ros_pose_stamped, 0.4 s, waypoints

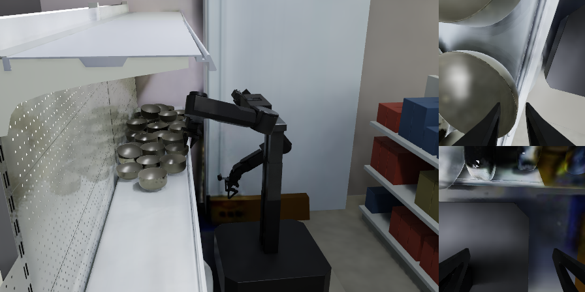R 214 -232 -362, 35 0 -94, 0 -100 1, 99. L 470 13 58, 25 -3 -97, -96 -17 -24, 30. Base. Camera 567 2038 795, -12 -93 -34, -99 13 0
right_pose: {position: {x: 0.2138, y: -0.2315, z: -0.3624}, orientation: {x: 0.984, y: 0.002, z: 0.176, w: 0.003}}
right_gripper: {position: 0.0993}
left_pose: {position: {x: 0.4697, y: 0.0129, z: 0.0584}, orientation: {x: -0.757, y: 0.641, z: -0.106, w: 0.068}}
left_gripper: {position: 0.0295}
base: {forward: 0.0000, left: 0.0000, turn_left: 0.000}

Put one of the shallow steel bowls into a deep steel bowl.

right_pose: {position: {x: 0.2140, y: -0.2316, z: -0.3622}, orientation: {x: 0.984, y: 0.003, z: 0.176, w: 0.003}}
left_pose: {position: {x: 0.4704, y: 0.0116, z: 0.0547}, orientation: {x: -0.757, y: 0.641, z: -0.106, w: 0.068}}
left_gripper: {position: 0.0303}
